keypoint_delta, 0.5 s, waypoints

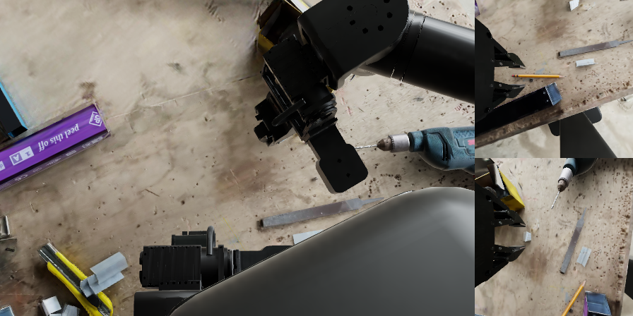R 71 847 209, 0 100 1, -86 0 -51, 43. L -52 847 3, 0 100 -1, 1 -1 -100, 34. Camera 898, 0 98 19, 100 0 0

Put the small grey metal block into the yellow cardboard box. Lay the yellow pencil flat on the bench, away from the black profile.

R498531501491500502507499496 L497531503500501496500501505
